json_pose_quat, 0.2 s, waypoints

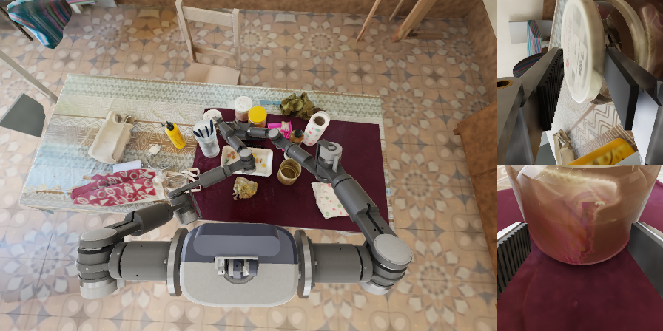R 658 125 40, 34 77 -54, 92 -40 1, 69. L 655 150 127, 73 46 -50, -42 -26 -87, 29. Camera 21 -14 1271, 33 0 -94, 1 -100 1
{"right": {"position": [0.658, 0.125, 0.040], "rotation": [0.260, -0.732, -0.482, -0.404], "gripper": 0.069}, "left": {"position": [0.655, 0.150, 0.127], "rotation": [0.439, -0.758, 0.419, -0.241], "gripper": 0.029}}

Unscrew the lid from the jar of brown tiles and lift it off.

{"right": {"position": [0.657, 0.126, 0.040], "rotation": [0.261, -0.733, -0.481, -0.404], "gripper": 0.068}, "left": {"position": [0.656, 0.151, 0.127], "gripper": 0.031}}
